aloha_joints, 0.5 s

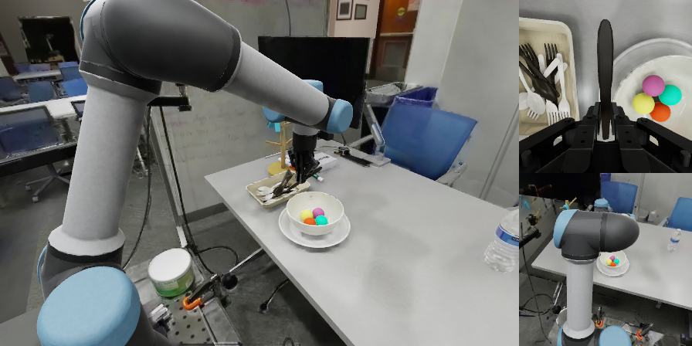R joints -170 -62 90 -113 -89 10, 592 240 135, -8 0 -100, 0 -100 0, 12. Camera 94 -324 575, 45 75 -49, 84 -54 -5
[-2.973, -1.082, 1.575, -1.979, -1.557, 0.172, 0.14]

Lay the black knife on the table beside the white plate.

[-3.278, -1.046, 1.495, -1.806, -1.598, -0.130, 0.00]
